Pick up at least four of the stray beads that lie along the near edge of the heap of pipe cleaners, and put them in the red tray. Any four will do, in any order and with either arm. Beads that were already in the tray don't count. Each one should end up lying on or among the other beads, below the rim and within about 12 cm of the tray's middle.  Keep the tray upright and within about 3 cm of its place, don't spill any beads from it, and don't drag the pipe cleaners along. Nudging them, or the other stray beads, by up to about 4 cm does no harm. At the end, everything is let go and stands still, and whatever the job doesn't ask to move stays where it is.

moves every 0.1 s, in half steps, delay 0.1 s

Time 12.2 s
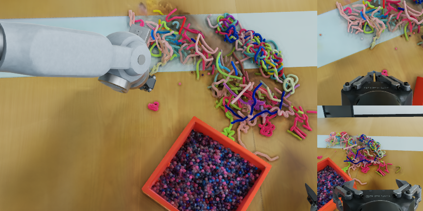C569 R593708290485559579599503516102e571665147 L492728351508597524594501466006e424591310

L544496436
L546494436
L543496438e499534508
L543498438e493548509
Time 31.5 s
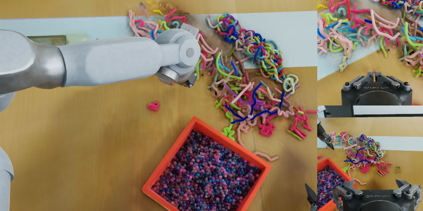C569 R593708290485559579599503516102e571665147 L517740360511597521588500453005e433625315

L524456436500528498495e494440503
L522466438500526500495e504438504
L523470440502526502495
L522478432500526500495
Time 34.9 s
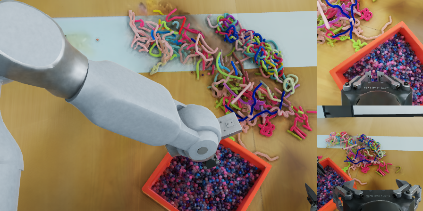C569 R593708290485559579599503516102e571665147 L533737310523597507534499406015e447605316

L493462561
L493474561
L494482567e501470494
L492490571e510472495
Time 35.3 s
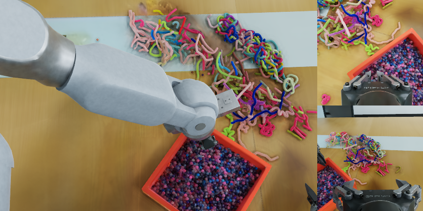C569 R593708290485559579599503516102e571665147 L532731320523597506534498406015e444600316

L488490587
L486498584
L488500583
L485504582e516496499
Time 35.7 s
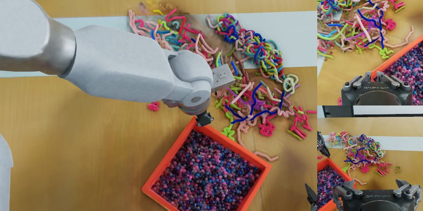C569 R593708290485559579599503516102e571665147 L530731335523597507534499406015e446598315

L487510579e522498500
L488510583
L488512583
L487518579
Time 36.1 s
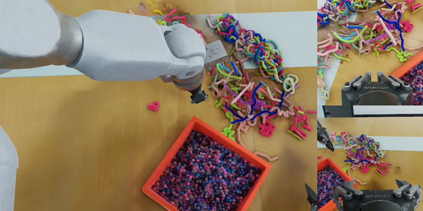C569 R593708290485559579599503516102e571665147 L528733348523597507534499406015e448599315

L489522579
L489522579
L489526575
L490528567
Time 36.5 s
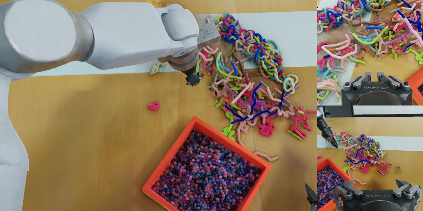C569 R593708290485559579599503516102e571665147 L525738364523597507534499406015e453606316

L491524553
L494522541
L495520533
L496520524
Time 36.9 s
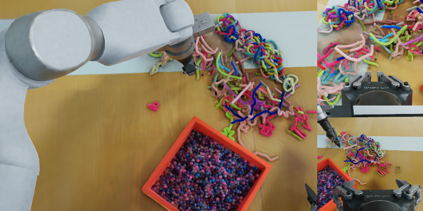C569 R593708290485559579599503516102e571665147 L524743371523597507534499406015e456612316

L498514520
L501512514
L505512508
L506512503
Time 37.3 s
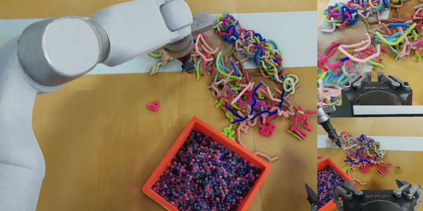C569 R593708290485559579599503516102e571665147 L524746374523597508535499406015e458616316

L504510504
L502510504
L502512502
L502508502
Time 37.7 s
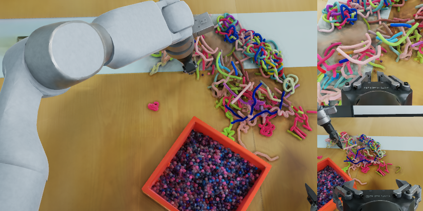C569 R593708290485559579599503516102e571665147 L525748374523597508535499406015e460618316

Le494510501
Le492506501
hold
hold
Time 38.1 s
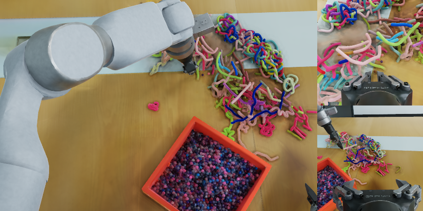C569 R593708290485559579599503516102e571665147 L525749374523597508534500406015e459620316

hold
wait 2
L500500500500500500484
L500500500500500500484
L502500496500500500491
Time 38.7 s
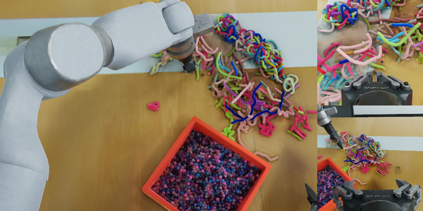C569 R593708290485559579599503516102e571665147 L525749375523597508535500406008e459620316

L502500496500500500495
L502500498500502500495
L500500498500502500495
hold
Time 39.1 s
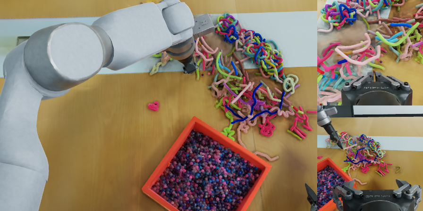C569 R593708290485559579599503516102e571665147 L525749374523597508534499406006e459619316

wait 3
L500482496
L499462488
L501444468
L505440445
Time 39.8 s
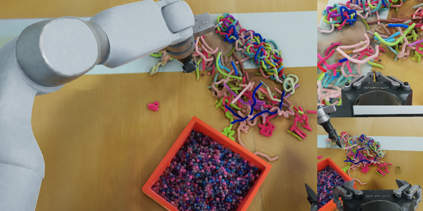C569 R593708290485559579599503516102e571665147 L524745373522597509534501406006e457615316

L507452425
L507462421
L503470427
L503474427
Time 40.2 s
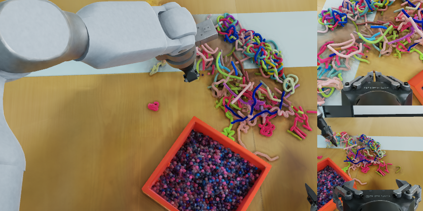C569 R593708290485559579599503516102e571665147 L524736361522597509535501406006e449604316

L505476423
L505480425
L505482427e495460492
L503484425e499460492
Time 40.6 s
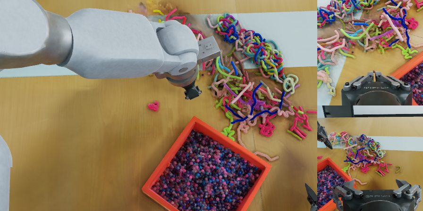C569 R593708290485559579599503516102e571665147 L524731346523597509535500406006e444598315

L500488430
L499494426
L501494424
L503494425
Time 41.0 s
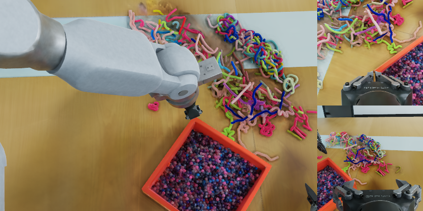C569 R593708290485559579599503516102e571665147 L524730332522597509535501406006e443593314

L503498425e504486496
L503502425e506492497
L501508428
L502514434
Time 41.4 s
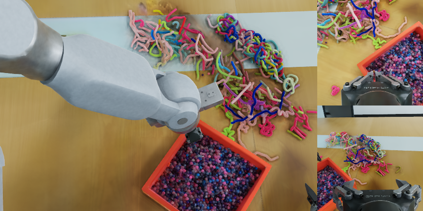C569 R593708290485559579599503516102e571665147 L524730321523597509535501406006e443592314

L505518441
L503516449
L503510470e494520505
L504510478e492524505
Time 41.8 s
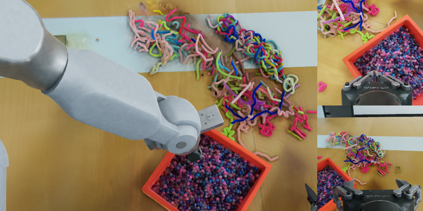C569 R593708290485559579599503516102e571665147 L524734310523597509534500406006e444594314

L502514480
L504514480
L503510484
L501506488
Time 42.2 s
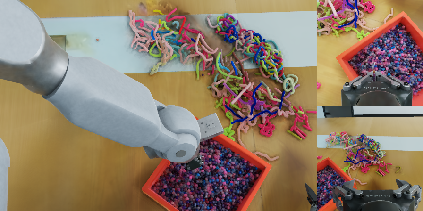C569 R593708290485559579599503516102e571665147 L524736307523597508534500406006e443598315

L501508490e492520503
L503512490e492526505
L503512490
L504506496
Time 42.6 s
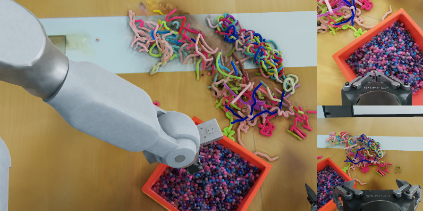C569 R593708290485559579599503516102e571665147 L523738305523597508534500406006e443601316

L504504500500498500514
L504504500500498500511
L504502500500500498509
L504500502
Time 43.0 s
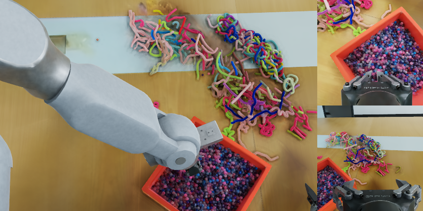C569 R593708290485559579599503516102e571665147 L524739305523597508534500406015e443602316

hold
hold
hold
L498476502498500500514
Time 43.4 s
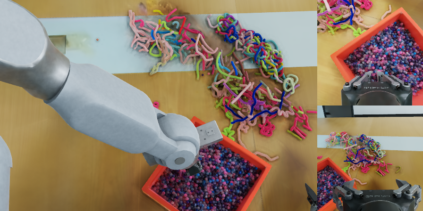C569 R593708290485559579599503516102e571665147 L524739305523597508534500406016e443601316

L495450507500500500514
L484424524502500500540
L472418527500500500540
L461420540500500498540
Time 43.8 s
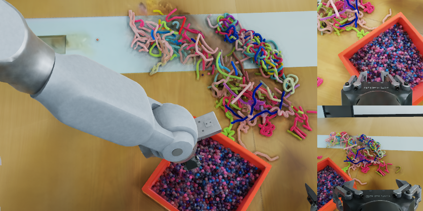C569 R593708290485559579599503516102e571665147 L521729308522597508534500406045e438594314

L454428542502500498540
L454444542502500500536e467430467
L461456536500500502524e487430467
L476474524502500502510
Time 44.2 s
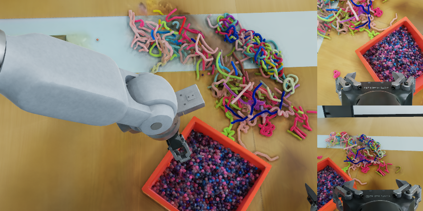C569 R593708290485559579599503516102e571665147 L512716315523597507534499406095e428582308

L491490513
hold
hold
hold
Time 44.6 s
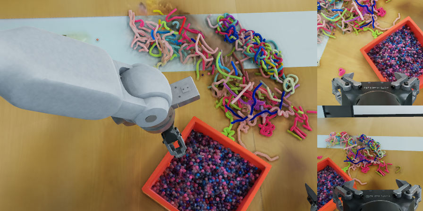C569 R593708290485559579599503516102e571665147 L510714317523597508535500406101e427578306

hold
hold
hold
hold
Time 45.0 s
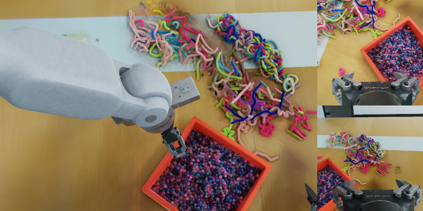C569 R593708290485559579599503516102e571665147 L510714317523597508535500406101e427578306

hold
hold
hold
hold
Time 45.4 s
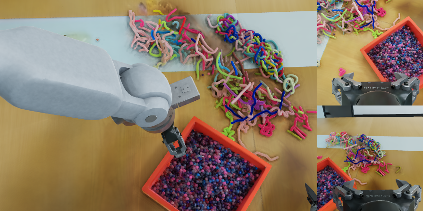C569 R593708290485559579599503516102e571665147 L510714317523597508535500406101e427578306

hold
hold
hold
hold
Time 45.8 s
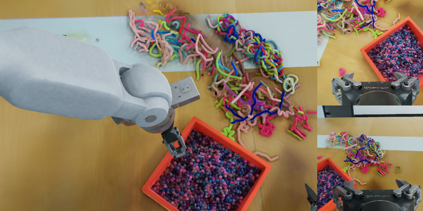C569 R593708290485559579599503516102e571665147 L510714317523597508535500406101e427578306

done
